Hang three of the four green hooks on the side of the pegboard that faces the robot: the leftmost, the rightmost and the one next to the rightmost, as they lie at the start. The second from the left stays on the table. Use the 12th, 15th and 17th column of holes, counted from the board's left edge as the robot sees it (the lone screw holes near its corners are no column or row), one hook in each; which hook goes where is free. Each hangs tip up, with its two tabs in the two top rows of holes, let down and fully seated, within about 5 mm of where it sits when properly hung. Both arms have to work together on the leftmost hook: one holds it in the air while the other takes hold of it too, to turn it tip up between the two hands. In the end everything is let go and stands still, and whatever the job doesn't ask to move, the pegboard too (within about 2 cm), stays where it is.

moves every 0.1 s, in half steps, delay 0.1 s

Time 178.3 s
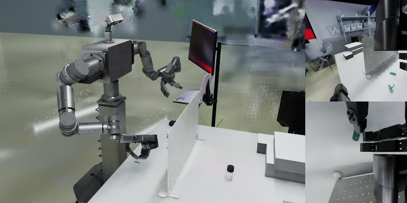C521 R485730638507593463402499480013e398660588 L554671797586539468480468407168e507660836

R524440516488484470500e484504509
R525442521490484471500
R530442521490484471500
R535440522490484471500
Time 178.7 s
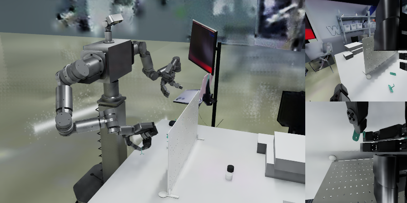C521 R491718642531585458407518467013e395660588 L554671797586539468480468407168e507660836

R537440525490484471500
R539442524488484470500
R540444525488484470500e517510515
R542446527488484470500e521510519
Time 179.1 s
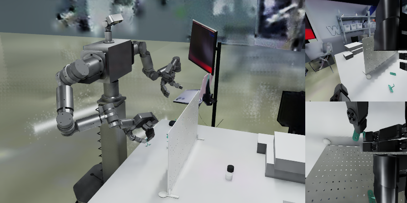C521 R498707646552573456416532456013e398660588 L554671797586539468480468407168e507660836

R544446527490484471500
R544448527490484471500
R546448526488484470500
R544452527488484473500
